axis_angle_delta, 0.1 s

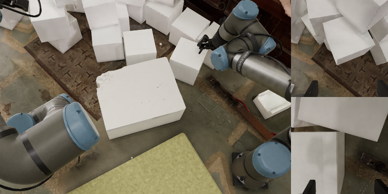R 443 -240 171, 5 16 -98, -32 -93 -17, 87. L 373 505 432, 47 -1 -88, -1 -100 0, 88. Camera -253 -13 1106, 44 3 -90, 11 -99 2

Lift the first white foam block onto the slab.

left position: 0.2 -0.2 0.0; rotation: -0.84 0.32 -0.43 0.2
